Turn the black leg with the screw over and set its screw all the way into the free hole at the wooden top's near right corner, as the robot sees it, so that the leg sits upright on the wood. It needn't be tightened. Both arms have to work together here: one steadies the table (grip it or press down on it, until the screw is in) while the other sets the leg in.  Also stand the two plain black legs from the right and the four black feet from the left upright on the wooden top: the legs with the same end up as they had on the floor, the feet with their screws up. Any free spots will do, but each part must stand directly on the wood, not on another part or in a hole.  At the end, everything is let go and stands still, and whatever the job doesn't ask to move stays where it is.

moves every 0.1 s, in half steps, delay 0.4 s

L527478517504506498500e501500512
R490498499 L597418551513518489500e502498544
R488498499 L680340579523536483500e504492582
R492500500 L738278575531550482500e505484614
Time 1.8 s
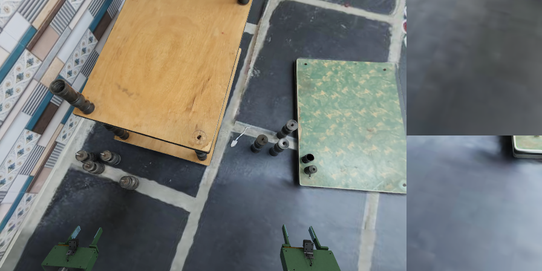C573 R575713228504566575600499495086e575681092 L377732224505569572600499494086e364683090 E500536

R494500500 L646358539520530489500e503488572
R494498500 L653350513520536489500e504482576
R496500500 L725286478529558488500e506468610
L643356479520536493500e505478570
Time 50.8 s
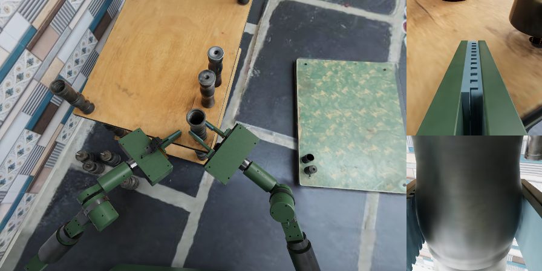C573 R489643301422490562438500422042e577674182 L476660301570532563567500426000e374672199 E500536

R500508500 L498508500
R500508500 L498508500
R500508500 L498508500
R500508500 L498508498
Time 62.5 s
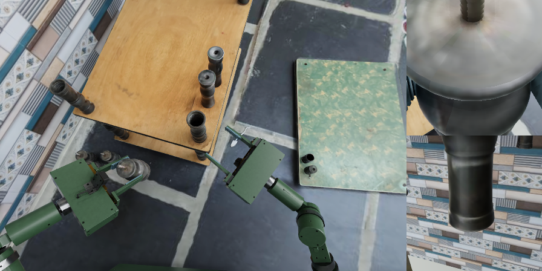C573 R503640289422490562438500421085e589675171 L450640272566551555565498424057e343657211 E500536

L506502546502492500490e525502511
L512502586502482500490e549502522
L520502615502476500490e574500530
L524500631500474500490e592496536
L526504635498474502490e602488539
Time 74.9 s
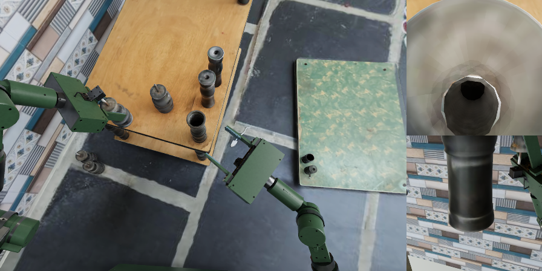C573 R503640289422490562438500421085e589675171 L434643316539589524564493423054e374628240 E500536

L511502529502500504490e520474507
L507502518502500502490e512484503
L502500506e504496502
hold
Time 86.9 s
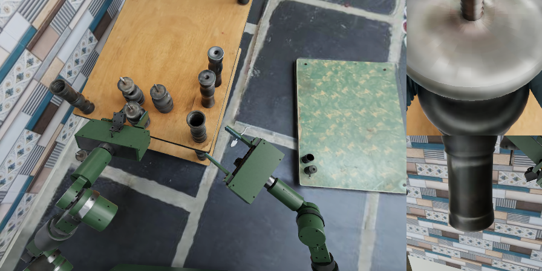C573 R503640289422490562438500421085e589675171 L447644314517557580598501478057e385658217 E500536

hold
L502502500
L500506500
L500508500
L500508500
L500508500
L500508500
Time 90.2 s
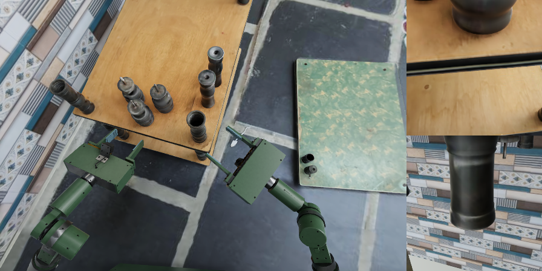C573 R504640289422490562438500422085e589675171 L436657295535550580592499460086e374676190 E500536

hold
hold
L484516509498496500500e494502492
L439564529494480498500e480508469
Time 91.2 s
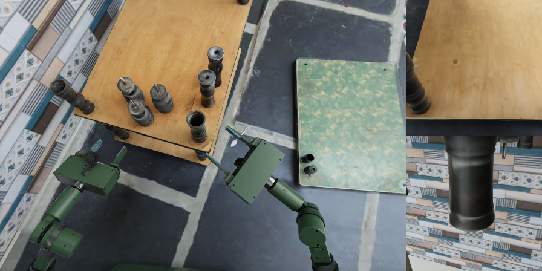C573 R503640289422490562438500422085e589675171 L414676296522551583597496477086e366681171 E500536

L392582459494484504500e476494453
L459532482e491498482
L494506496
hold
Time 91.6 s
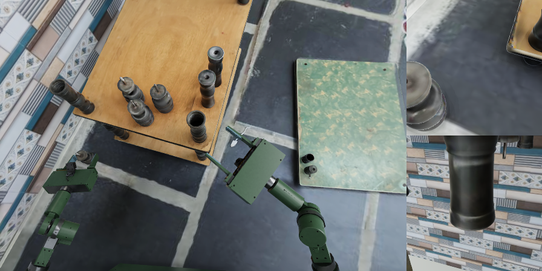C573 R504640289422490562438500422085e589675171 L369715292495557582600498508086e355682153 E500536

hold
hold
L498508508e498500506
L497532528e497500526
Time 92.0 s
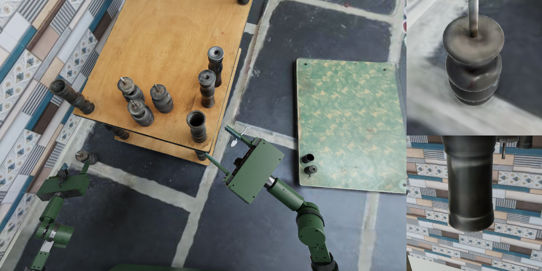C573 R503640289422490561438500421085e589675171 L359722288490558581599500513086e352681148 E500536

L496556548e498500546
L495564554e499498556
L494560546e498496552
L496534532e498496536
L497514512e499498514
hold
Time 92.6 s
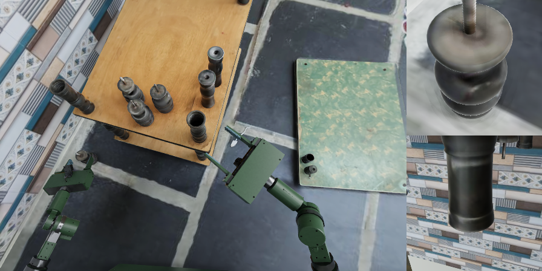C573 R503640289422490561438500421085e589675171 L358731295490558581599499513086e352681154 E500536

hold
hold
hold
L500500500500502500460
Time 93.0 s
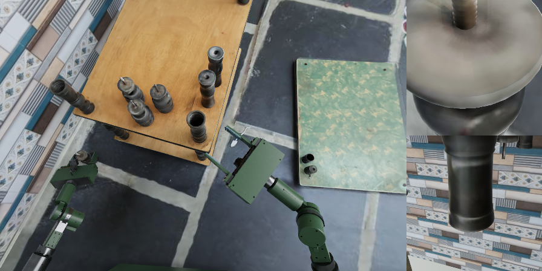C573 R503640289422490562438500421085e589675171 L358738301490558581599500513086e352680161 E500536

L500500500500502500460
L500500500500500500460
L502500500500500500460
L500500500500500500460
L500500500500500500460
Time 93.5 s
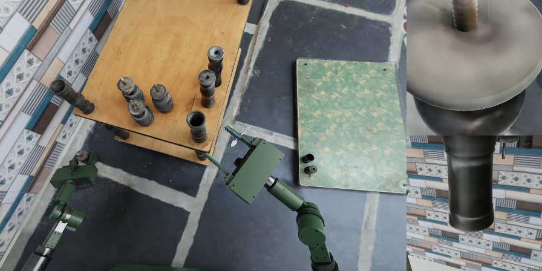C573 R503640289422490562438500421085e589675171 L357737301490558581599500512062e351680161 E500536

L502488496
L502478492
L502476490
L500480490
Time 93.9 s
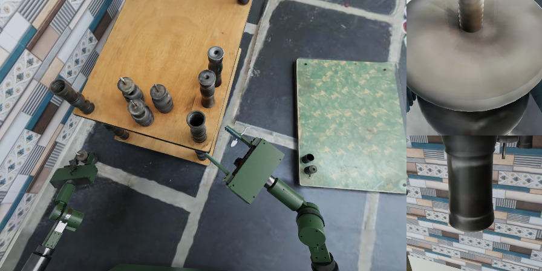C573 R503640289422490562438500421085e589675171 L357737301490558581599500512055e351680161 E500536

L500490494
hold
hold
hold
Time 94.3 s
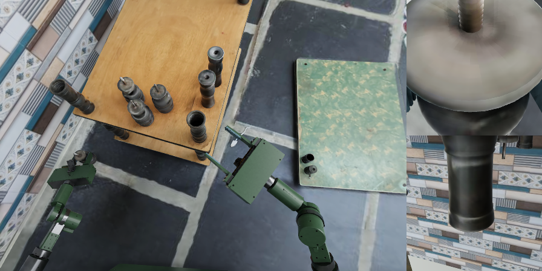C573 R503640289422490562438500421085e589675171 L358733300490557581599500512055e350680159 E500536

L502490506e504500502
L511458517504500500490e509502512
L521420529e509500520
L534384538506500498490e514500535
L546358538506502496490e516498541
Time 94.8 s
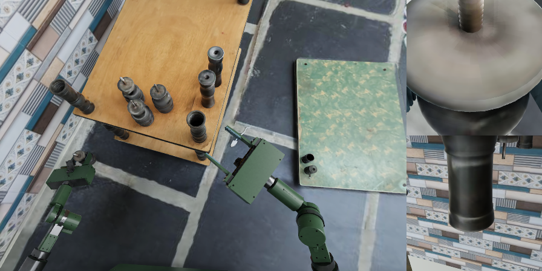C573 R503640289422490562438500421085e589675171 L358732299490558581599500512055e349680159 E500536

L559340527504508494490e518496549
L569330513504514494490e521494553
L578322496506522494490e523492555
L583326476506528496490e523490555
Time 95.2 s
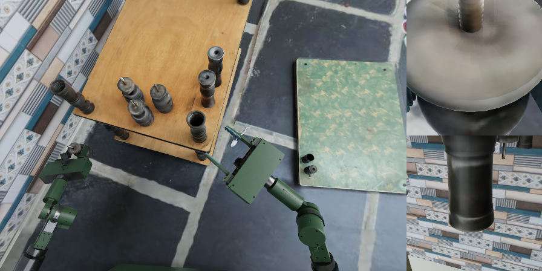C573 R503640289422490562438500421085e589675171 L363713305491555583599499512055e351680164 E500536

L584338458506532500490e521488555
L578358446506534502490e520488551
L567376439506534504490e518488547
L553400441508530506490e516488539
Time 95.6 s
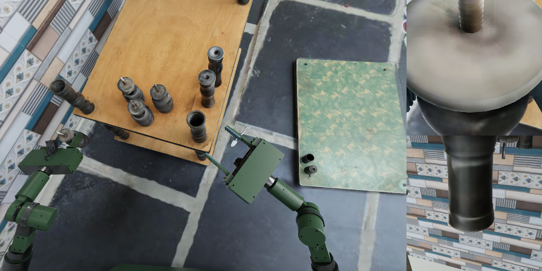C573 R503640289422490562438500421085e589675171 L379676306504553585600495498055e355678175 E500536

L538430452506522506490e511492527
L521460471504512504490e507494518
L508486490e502498506
hold
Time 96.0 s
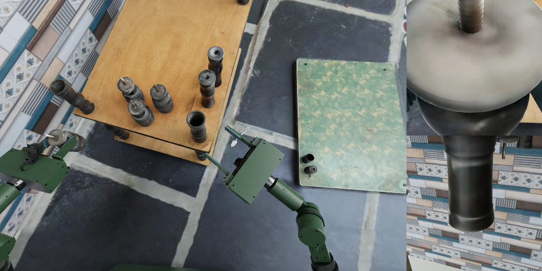C573 R503640289422490562438500421085e589675171 L395647294524549584596499473055e359676185 E500536

hold
hold
hold
L507502512e500496510
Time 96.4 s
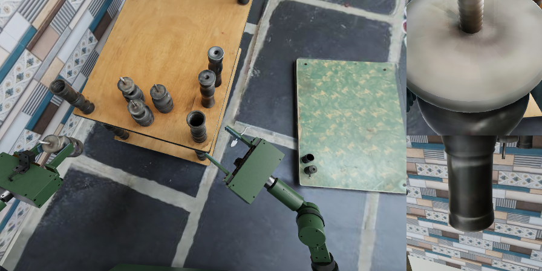C573 R503640289422490562438500421085e589675171 L399639289530548582594502465055e361675189 E500536

L528508539496500498490e506486532
L553514570490498496490e517474561
L572514591488496499490e524462581
L581510600490494500490e526450591
L577508600492492504490e526446589
L566506587494492506490e524446577
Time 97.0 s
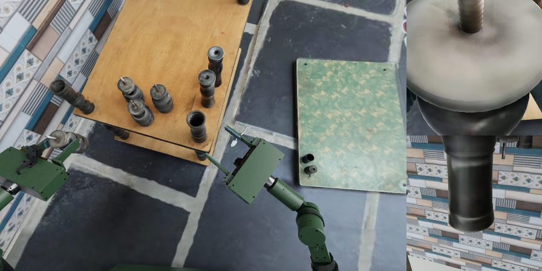C573 R503640289422490561438500421085e589675171 L403641295530550581594500465055e362673193 E500536

L551500568496494506490e519454559
L528498541e512470535
L511498515e505490512
L502498502
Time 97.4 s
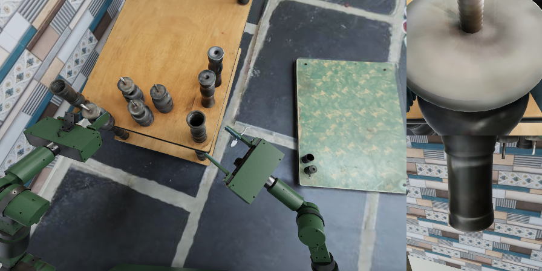C573 R503640289422490562438500421085e589675171 L419645315525557578596498470055e367663210 E500536

hold
hold
hold
L500502500
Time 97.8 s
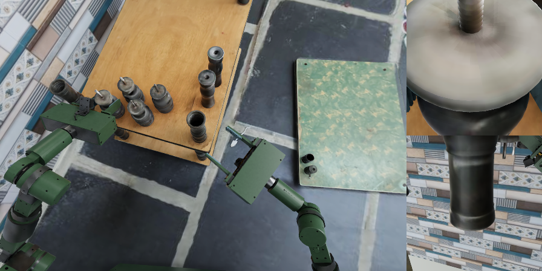C573 R504640289422490562438500422085e589675171 L425644323523558578596500472055e370658218 E500536

L500506500
L500506500
L500508500
L500508500
L500508500
L500508500
L500508500
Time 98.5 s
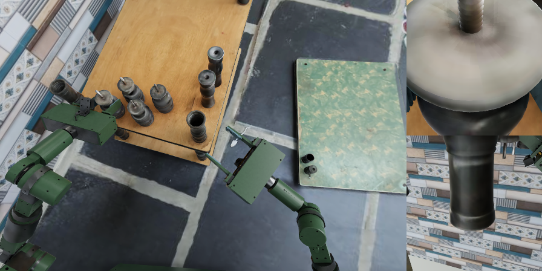C573 R504640289422490562438500422085e589675171 L425645323523558579596500472055e370658217 E500536

L502508500
L502508500
L500506500
L500502500500498500531
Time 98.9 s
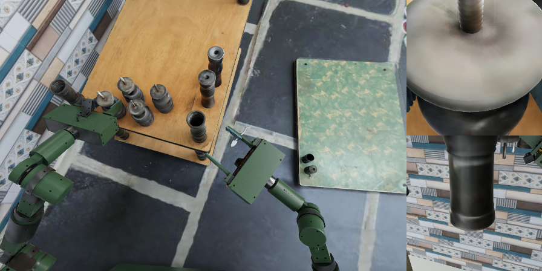C573 R504640289422490562438500422085e589675171 L426646323523558578596500472055e370659217 E500536

L500502498500498500531
L498502500500500500523
hold
hold
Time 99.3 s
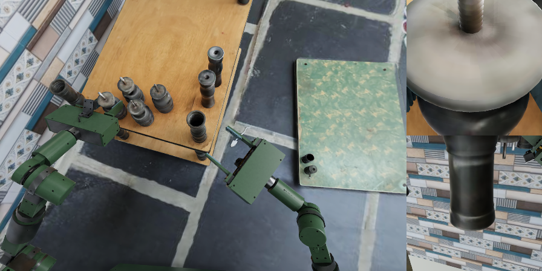C573 R504640289422490562438500422085e589675171 L426647323523557579596500472059e370659216 E500536

hold
hold
hold
hold
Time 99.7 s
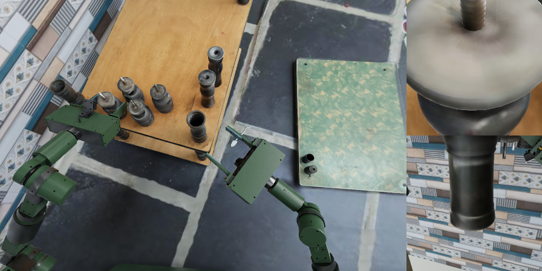C573 R504640289422490562438500422085e589675171 L425648323522557579596500473085e370659216 E500536

hold
hold
L497476482e498496504
L487428439e495490510
L473402407e493486514
L476422423e493488512
L490470468e496494506
L498494494
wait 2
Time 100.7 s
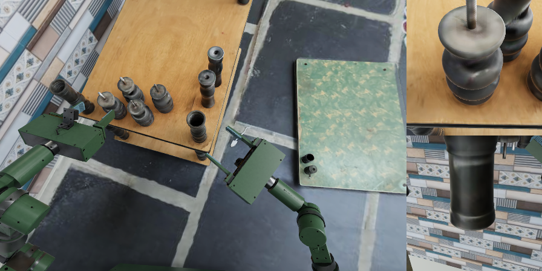C573 R504640289422490562438500422085e589675171 L422633309522557579596500473085e369658218 E500536

hold
hold
hold
hold
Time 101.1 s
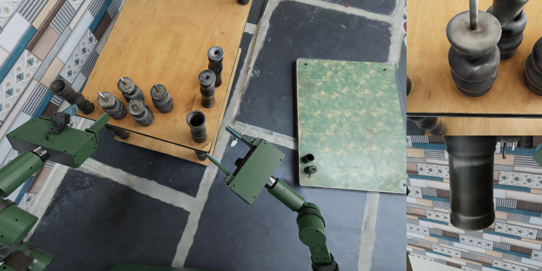C573 R504640289422490562438500422085e589675171 L421631307522557579596500473086e368657218 E500536

hold
hold
hold
hold
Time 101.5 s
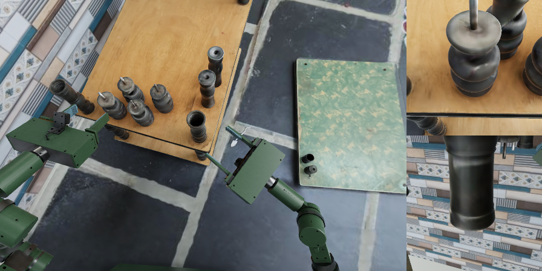C573 R504640289422490562438500422085e589675171 L421631307522557579596500473086e368657218 E500536

hold
hold
hold
hold
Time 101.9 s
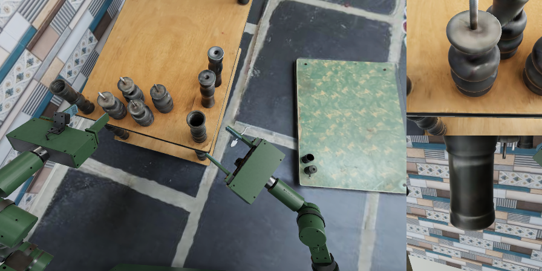C573 R504640289422490562438500422085e589675171 L421631307522557579596500473085e368657218 E500536

done
